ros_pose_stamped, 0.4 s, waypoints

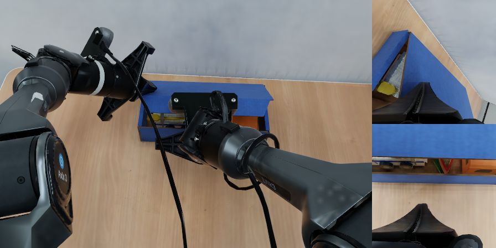R 311 16 69, 46 2 -89, 3 -100 0, 0. L 409 126 128, 51 -49 -70, 47 -52 71, 0. Camera -30 23 655, 56 4 -83, 7 -100 0
right_pose: {position: {x: 0.3113, y: 0.0163, z: 0.0691}, orientation: {x: -0.972, y: -0.016, z: -0.234, w: 0.005}}
right_gripper: {position: 0.0000}
left_pose: {position: {x: 0.4088, y: 0.1265, z: 0.1281}, orientation: {x: 0.857, y: 0.342, z: 0.159, w: 0.351}}
left_gripper: {position: 0.0000}

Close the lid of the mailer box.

right_pose: {position: {x: 0.3091, y: 0.0131, z: 0.0655}, orientation: {x: -0.973, y: -0.010, z: -0.229, w: 0.002}}
left_pose: {position: {x: 0.3966, y: 0.1206, z: 0.1115}, orientation: {x: 0.862, y: 0.325, z: 0.135, w: 0.365}}
